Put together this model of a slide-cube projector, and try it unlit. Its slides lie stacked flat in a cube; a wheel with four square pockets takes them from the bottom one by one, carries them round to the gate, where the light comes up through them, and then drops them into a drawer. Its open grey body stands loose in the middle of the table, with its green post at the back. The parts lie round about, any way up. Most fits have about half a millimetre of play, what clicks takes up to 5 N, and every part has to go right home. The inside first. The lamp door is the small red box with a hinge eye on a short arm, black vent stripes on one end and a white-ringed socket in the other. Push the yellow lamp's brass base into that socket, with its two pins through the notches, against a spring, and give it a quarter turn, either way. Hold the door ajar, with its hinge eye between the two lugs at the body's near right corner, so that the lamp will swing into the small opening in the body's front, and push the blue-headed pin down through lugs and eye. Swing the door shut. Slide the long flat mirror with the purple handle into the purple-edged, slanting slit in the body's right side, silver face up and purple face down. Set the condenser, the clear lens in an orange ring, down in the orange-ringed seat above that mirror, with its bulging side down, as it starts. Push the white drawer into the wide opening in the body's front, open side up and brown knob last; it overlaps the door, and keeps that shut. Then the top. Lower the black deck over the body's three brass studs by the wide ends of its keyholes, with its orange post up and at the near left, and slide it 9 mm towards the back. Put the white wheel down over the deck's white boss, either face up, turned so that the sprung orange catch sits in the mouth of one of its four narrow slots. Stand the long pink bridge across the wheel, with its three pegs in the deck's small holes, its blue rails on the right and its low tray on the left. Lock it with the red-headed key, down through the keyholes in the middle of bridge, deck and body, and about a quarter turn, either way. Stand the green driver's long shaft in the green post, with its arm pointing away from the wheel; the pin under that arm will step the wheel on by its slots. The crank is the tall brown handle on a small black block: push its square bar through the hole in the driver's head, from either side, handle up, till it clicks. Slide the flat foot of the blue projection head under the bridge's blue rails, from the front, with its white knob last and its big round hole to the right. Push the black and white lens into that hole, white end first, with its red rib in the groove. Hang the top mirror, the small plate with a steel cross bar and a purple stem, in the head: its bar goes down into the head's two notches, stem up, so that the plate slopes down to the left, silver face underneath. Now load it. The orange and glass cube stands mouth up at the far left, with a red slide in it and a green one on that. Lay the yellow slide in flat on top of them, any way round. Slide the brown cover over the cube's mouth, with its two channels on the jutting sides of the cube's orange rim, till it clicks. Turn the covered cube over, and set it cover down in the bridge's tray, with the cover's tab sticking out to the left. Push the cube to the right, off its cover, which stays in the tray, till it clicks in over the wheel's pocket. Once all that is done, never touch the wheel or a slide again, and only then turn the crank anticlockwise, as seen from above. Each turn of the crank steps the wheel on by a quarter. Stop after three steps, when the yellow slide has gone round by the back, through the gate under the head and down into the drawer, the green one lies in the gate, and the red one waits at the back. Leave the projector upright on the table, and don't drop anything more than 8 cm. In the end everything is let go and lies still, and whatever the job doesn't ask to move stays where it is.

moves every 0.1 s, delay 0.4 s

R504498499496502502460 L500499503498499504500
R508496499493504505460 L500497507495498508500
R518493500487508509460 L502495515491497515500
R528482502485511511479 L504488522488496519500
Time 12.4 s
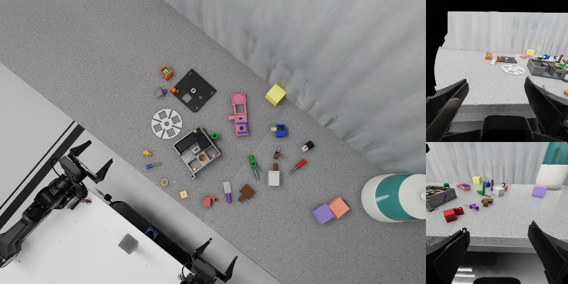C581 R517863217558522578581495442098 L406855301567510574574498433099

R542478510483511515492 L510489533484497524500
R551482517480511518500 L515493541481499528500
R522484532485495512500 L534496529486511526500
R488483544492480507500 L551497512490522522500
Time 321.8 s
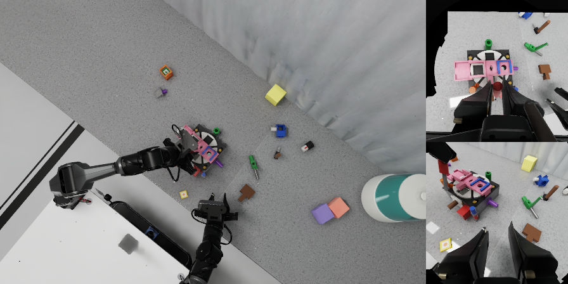C581 R513855262510563577599493492032 L490840299542584534572492431016

R484505500498495506500 L513490518519499492490
R484505500497495507500 L509484515516502494490
R485505500498495506500 L507478514515504496490
R488503500498496505500 L507476514515504496490
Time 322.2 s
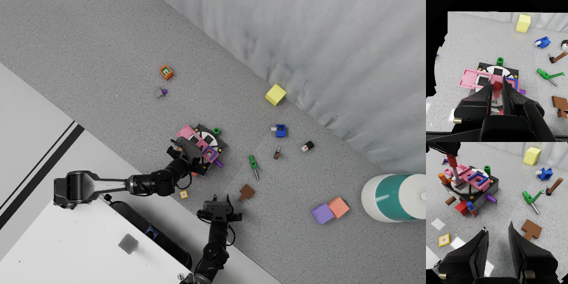C581 R514856262508564577600495494032 L493842303537570561586498449016

R493501500499498503500 L507475514515504496490
R496501500 L507475514515504496490
L506476514514504496490
L504480512512503497490
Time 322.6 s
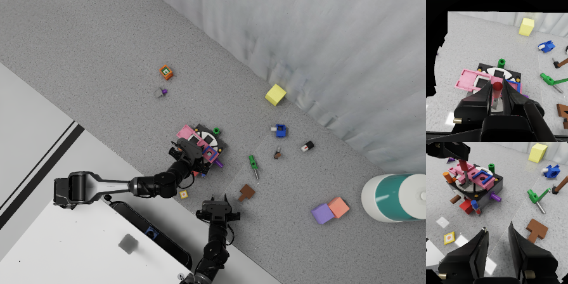C581 R511857262502565576600500497032 L494844303537569562587498451016

L503484511510502498490
L500488509507501500490
L498492508505499501490
L497495505504499501490
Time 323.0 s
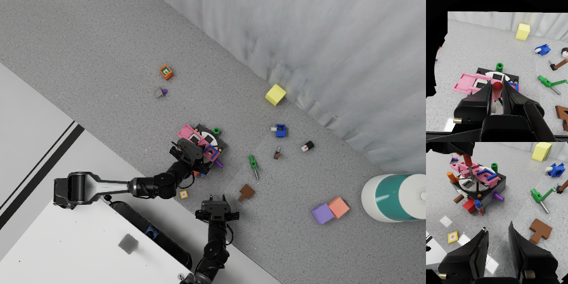C581 R510857262501566575600501498032 L496841304542563565585498448016

L497496505
L496497504
L496500503
L497501502
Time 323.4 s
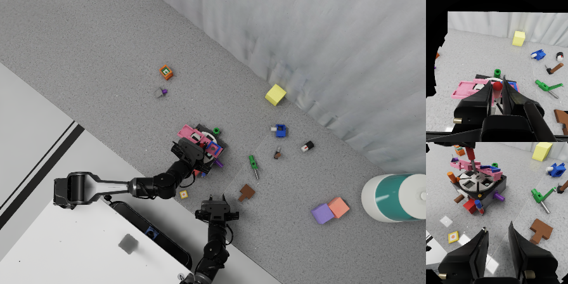C581 R510857262501566575600501498032 L497839305544559567584499446016

L498501502
L499501501
hold
hold
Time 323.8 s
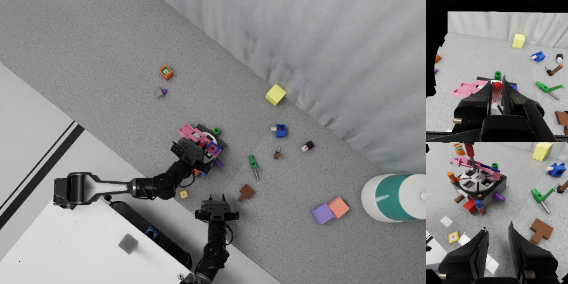C581 R510857262501566575600501498032 L497838306544558568584500446016

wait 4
L499503503502498499490
L498504505504495497490
L498506504504495498490
L498509503504497499490
L499510501503499501490
L499512500
L498511501501500503490
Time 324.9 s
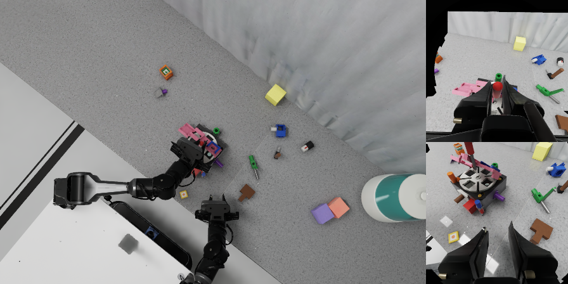C581 R510857262501566575600501498032 L497837307543555572586498450016

L498510501501500503490
L497510501500499503490
L497510501500499503490
L497510501500499503490
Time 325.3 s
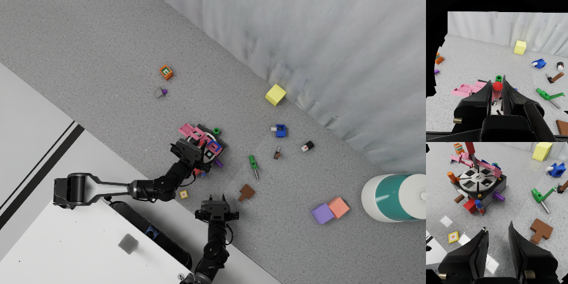C581 R510857262501566575600501498032 L497837307544552573587497450016

L497510502500499503490
L497508502
L497507503
L497506504
L497505504
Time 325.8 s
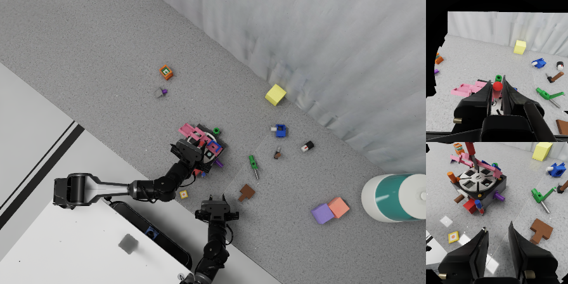C581 R510857262501566575600501498032 L497837306544553573587497450016

L497505504
L502499499
L509488490500504496490
L510486488500505495490
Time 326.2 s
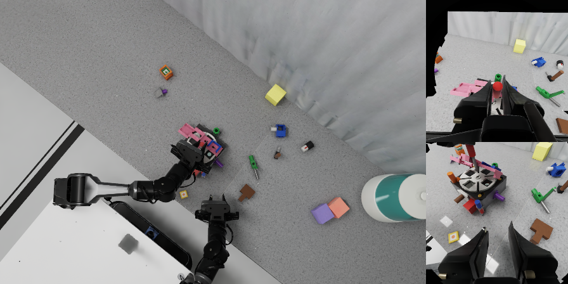C581 R510857262501566575600501498032 L496840307541554574587500451016

L510488489500505495490
L507490492500504496490
L504492496500502497490
L502495499
